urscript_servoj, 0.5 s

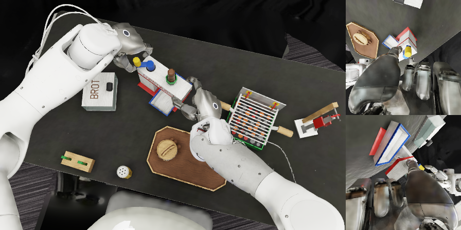R joints 78 -14 -28 71 -48 -39 -21, 557 106 102, 24 73 -64, -95 32 0, 60, tips -49 -67 203, -46 -140 202, -17 -80 100, 3 -81 93, 21 -87 83. L joints 70 -46 17 66 -124 26 18, 586 261 175, 1 -1 -100, 95 -31 1, 41, tips -38 78 199, -36 129 200, -12 80 100, 7 81 93, 26 87 83. Camera 251 30 972, 25 9 -96, 33 -95 0
servoj([1.3557, -0.2378, -0.4899, 1.2423, -0.8397, -0.6785, -0.3735]) # right
rq_move(93) # right
set_thumb([-0.049, -0.067, 0.203]) # right
set_index([-0.046, -0.140, 0.202]) # right
set_middle([-0.017, -0.080, 0.100]) # right
set_ring([0.003, -0.081, 0.093]) # right
set_little([0.021, -0.087, 0.083]) # right
servoj([1.2160, -0.7996, 0.3039, 1.1596, -2.1646, 0.4600, 0.3199]) # left
rq_move(144) # left
set_thumb([-0.038, 0.078, 0.199]) # left
set_index([-0.036, 0.129, 0.200]) # left
set_middle([-0.012, 0.080, 0.100]) # left
set_ring([0.007, 0.081, 0.093]) # left
set_little([0.026, 0.087, 0.083]) # left

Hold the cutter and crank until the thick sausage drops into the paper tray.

rq_move(133) # right
set_index([-0.046, -0.139, 0.203]) # right
servoj([1.2034, -0.7904, 0.2991, 1.1459, -2.1695, 0.4412, 0.3141]) # left
rq_move(137) # left
set_index([-0.036, 0.128, 0.200]) # left
set_ring([0.008, 0.081, 0.094]) # left
